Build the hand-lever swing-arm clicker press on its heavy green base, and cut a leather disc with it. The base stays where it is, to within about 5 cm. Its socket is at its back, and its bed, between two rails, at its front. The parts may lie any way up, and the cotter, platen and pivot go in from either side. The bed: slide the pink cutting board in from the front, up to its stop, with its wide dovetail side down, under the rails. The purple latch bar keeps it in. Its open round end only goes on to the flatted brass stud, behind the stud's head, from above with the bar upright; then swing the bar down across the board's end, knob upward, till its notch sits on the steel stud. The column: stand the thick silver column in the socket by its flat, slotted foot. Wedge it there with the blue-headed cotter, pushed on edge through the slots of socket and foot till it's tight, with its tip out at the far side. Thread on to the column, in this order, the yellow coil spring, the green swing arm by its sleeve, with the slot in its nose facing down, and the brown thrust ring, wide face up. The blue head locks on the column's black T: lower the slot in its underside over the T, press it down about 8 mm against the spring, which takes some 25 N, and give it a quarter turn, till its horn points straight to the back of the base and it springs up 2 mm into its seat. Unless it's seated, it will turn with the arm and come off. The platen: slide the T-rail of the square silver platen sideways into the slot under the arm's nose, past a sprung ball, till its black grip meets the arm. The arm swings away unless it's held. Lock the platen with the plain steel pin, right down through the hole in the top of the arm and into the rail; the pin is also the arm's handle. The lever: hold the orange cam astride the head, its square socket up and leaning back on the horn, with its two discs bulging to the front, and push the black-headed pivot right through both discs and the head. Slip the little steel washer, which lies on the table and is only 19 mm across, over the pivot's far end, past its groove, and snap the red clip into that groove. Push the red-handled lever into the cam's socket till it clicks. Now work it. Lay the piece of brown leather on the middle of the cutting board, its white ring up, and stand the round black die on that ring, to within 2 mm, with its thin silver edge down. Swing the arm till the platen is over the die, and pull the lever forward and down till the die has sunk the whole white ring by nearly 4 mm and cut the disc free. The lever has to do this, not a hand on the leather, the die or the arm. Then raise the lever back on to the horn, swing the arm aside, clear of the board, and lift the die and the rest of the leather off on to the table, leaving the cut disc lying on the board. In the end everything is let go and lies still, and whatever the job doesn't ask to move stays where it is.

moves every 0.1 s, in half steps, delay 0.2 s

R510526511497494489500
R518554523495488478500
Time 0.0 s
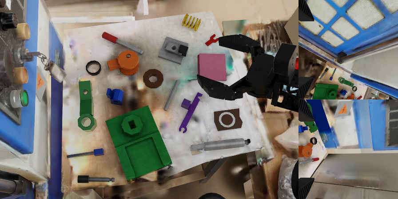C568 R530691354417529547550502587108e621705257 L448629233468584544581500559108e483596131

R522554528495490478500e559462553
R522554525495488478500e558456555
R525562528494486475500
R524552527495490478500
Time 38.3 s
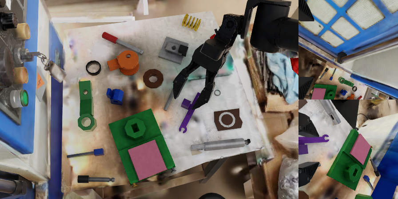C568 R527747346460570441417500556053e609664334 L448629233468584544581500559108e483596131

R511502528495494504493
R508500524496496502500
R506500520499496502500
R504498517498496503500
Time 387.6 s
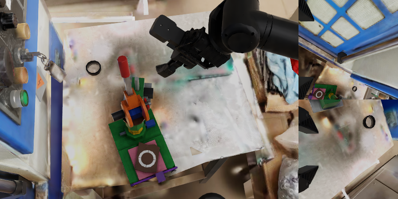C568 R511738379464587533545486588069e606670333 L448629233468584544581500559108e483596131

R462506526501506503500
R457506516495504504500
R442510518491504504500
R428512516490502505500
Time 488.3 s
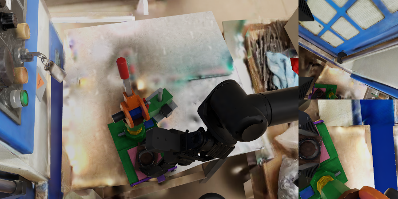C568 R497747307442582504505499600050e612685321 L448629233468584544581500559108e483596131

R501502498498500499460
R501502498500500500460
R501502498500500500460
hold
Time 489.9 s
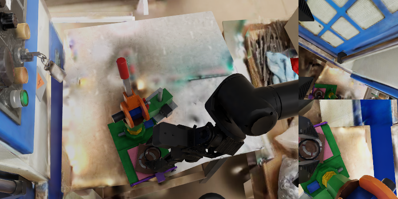C568 R501741307443582503505500600046e615679324 L448629233468584544581500559108e483596131

R495492504
R494492506
R494492506
R495494504
R495494504
R495494504
R497494505
R498496503
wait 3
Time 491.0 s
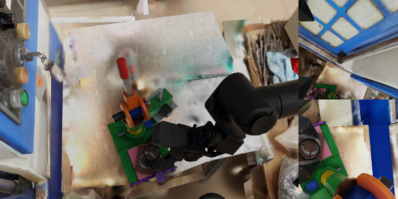C568 R501741308443582503505500600046e617674324 L448629233468584544581500559108e483596131

R528498513500496500490
R555498525500492500490
R570504535504492498490
R576510529502490497490
R580514527500490496490
R589520527500488493490e454324509
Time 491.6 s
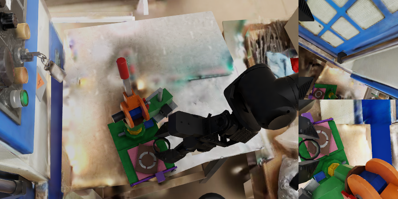C568 R509738313439579500500500600046e622650328 L448629233468584544581500559108e483596131

R597524533502492489490
R584514536501494494490
R578514534500494496490
R575526535501494498490
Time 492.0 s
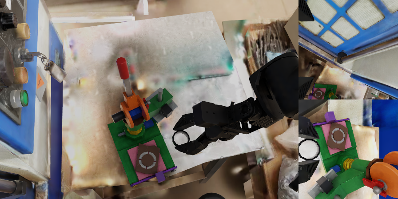C568 R524739318440580495492500600046e616621330 L448629233468584544581500559108e483596131

R570534532501494498490
R553530521
R540532516499498497490
R534536510
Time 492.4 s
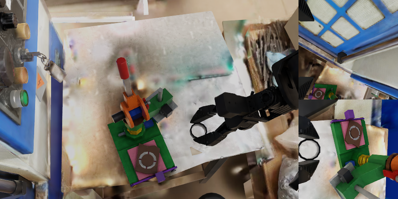C568 R535743324440580493487499599046e617617328 L448629233468584544581500559108e483596131

R534538510
R524528503499500497490
R520524503
R520524503499498497490
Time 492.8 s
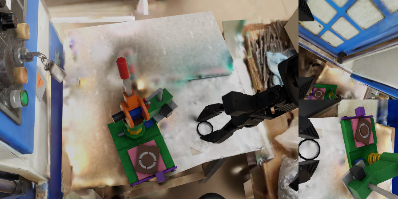C568 R539749326440580492486499599046e618621328 L448629233468584544581500559108e483596131

R519522500
R516520501
R516518501
R514514500
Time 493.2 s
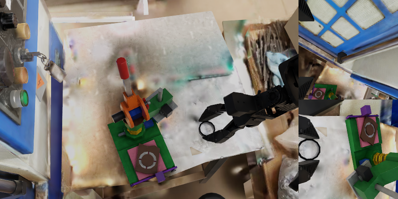C568 R541752327441580492485499599046e619623329 L448629233468584544581500559108e483596131

R511514497
R509518496
R509516496
R508510498
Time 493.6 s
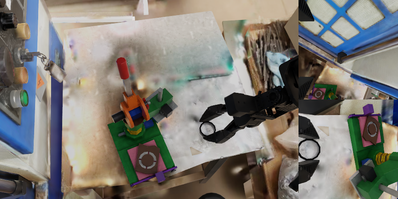C568 R541754327441580492485499599046e619625329 L448629233468584544581500559108e483596131

R507506500
R507504500
R506504499
R506504499
R506504499
R506504499
R506504499
R504504500
R504502500
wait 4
R503500499500500500520
R503500499498500499520
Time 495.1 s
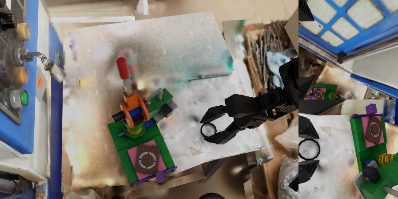C568 R542755327441581492485499599046e620626329 L448629233468584544581500559108e483596131

R502500501498500499523
R501498503500500500514
R497464501500500507513
R494430499499500513509
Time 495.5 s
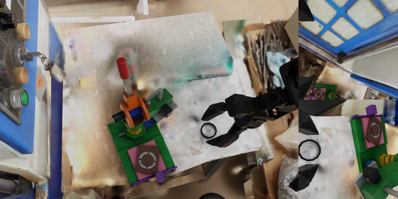C568 R542755327442581491485500599068e619624329 L448629233468584544581500559108e483596131

R474442486498506511507
R453464473499510506500
R447474467499508506500
R436478470500508507500
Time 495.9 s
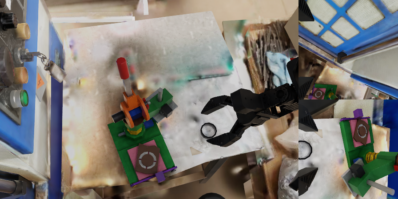C568 R538745324436577493489500599077e618619328 L448629233468584544581500559108e483596131

R431484466500510504500
R427484462499510506500
R427486462498510503500
R427490462498510499500
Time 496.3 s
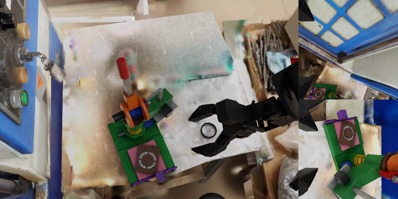C568 R527742318434575498497499600077e619625329 L448629233468584544581500559108e483596131

R427488466500508500500
R425490469499508497500
R432496474498510492500
R431488478499508494500
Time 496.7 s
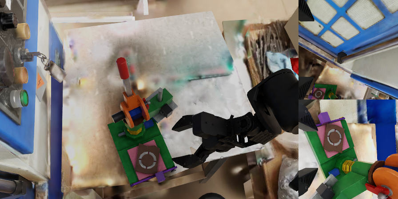C568 R516744312439579503504500600077e622643329 L448629233468584544581500559108e483596131

R448480493
R455484500502504501516
R468498501501506494516
R462498488498504496512
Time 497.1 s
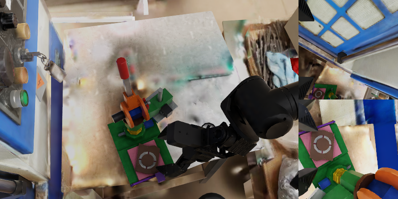C568 R507744309443582505509499600081e621669325 L448629233468584544581500559108e483596131

R471500494499502494505
R478500493500502496500
R480498497499502497500
R484502492498502496500
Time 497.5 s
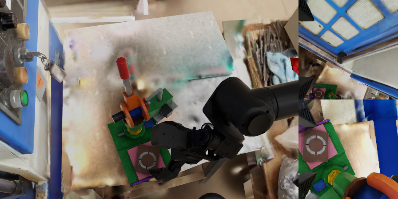C568 R502744308447585507512499599093e613681324 L448629233468584544581500559108e483596131

R485502498500502496500
R485502493
R489500495499502497500
R495502497
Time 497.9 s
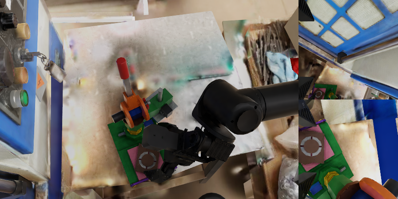C568 R499744307449586507513500599093e607686324 L448629233468584544581500559108e483596131

R497500498
hold
hold
R497512498
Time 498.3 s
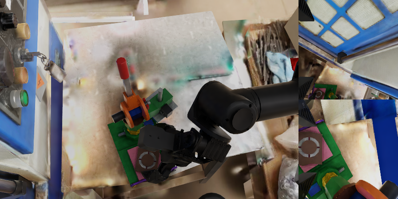C568 R499744307450586507514500599093e605688323 L448629233468584544581500559108e483596131

R492520497
R493522496
R498514496
R500512496
R499514497
